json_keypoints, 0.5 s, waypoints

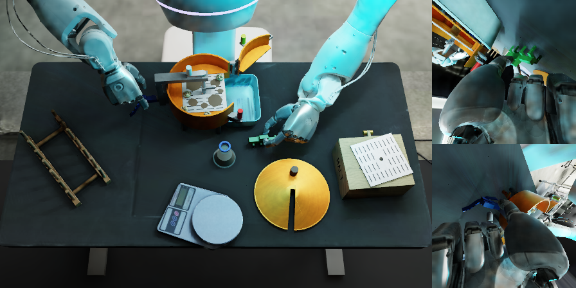R 298 -189 102, -33 21 -92, -94 -7 33, 30, tips -47 -77 199, -44 -116 199, -24 -78 97, -3 -79 92, 16 -86 82. L 413 157 39, 8 -78 -61, 99 11 -1, 8, tips -40 89 190, -40 106 190, -24 80 99, -4 81 93, 15 86 83. Camera 988 7 1223, -43 1 -91, 2 100 0
{"right": {"points": [338.0, -213.3, 212.3, 321.5, -186.9, 93.8, 274.7, -190.2, 110.0], "thumb": [-47.4, -77.3, 198.9], "index": [-44.1, -115.9, 199.4], "middle": [-24.4, -78.1, 97.4], "ring": [-3.2, -79.2, 92.0], "little": [15.8, -85.8, 81.6]}, "left": {"points": [402.9, 251.1, 113.1, 427.1, 158.5, 39.4, 399.0, 155.3, 39.6], "thumb": [-39.8, 88.9, 189.9], "index": [-40.4, 106.0, 190.2], "middle": [-23.9, 79.8, 98.6], "ring": [-4.3, 80.8, 92.8], "little": [14.5, 85.9, 82.6]}}

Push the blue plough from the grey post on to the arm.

{"right": {"points": [335.8, -199.9, 186.0, 318.9, -173.6, 67.6, 272.8, -176.9, 83.5], "index": [-44.0, -115.8, 199.4]}, "left": {"points": [402.8, 250.9, 113.4, 423.0, 158.0, 39.4, 403.1, 155.8, 39.6]}}
